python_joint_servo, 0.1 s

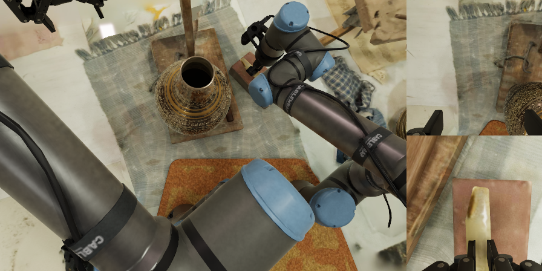R joints -64 -100 -114 -57 91 -7, 500 -126 106, 0 0 -100, 54 -84 0, 15. L joints -61 -97 -60 -114 91 19, 512 349 481, -1 0 -100, 18 -98 0, 88. Camera 196 208 932, 12 -12 -99, -19 -98 10
right.servo_j([-1.122, -1.739, -1.997, -1.003, 1.580, -0.125])
right.gripper.move(0.015)
left.servo_j([-1.070, -1.698, -1.043, -1.995, 1.587, 0.323])
left.gripper.move(0.088)

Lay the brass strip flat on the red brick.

right.servo_j([-1.107, -1.796, -2.001, -0.947, 1.584, -0.101])
right.gripper.move(0.000)
